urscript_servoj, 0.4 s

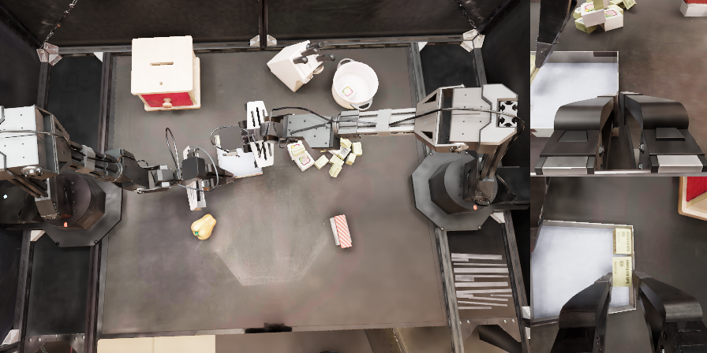R joints -13 25 9 -13 21 -16, 148 65 50, 20 54 -82, 94 13 32, 19. L joints 10 14 66 4 -53 1, 54 95 28, 10 -90 -43, -99 -11 1, 1. Camera -146 15 917, 22 -1 -98, -4 -100 0
servoj([-0.2303, 0.4384, 0.1519, -0.2352, 0.3673, -0.2811]) # right
rq_move(173) # right
servoj([0.1707, 0.2405, 1.1515, 0.0741, -0.9286, 0.0119]) # left
rq_move(252) # left

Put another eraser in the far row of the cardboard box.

servoj([-0.2351, 0.4283, 0.1520, -0.2223, 0.3557, -0.2850]) # right
rq_move(232) # right
rq_move(255) # left
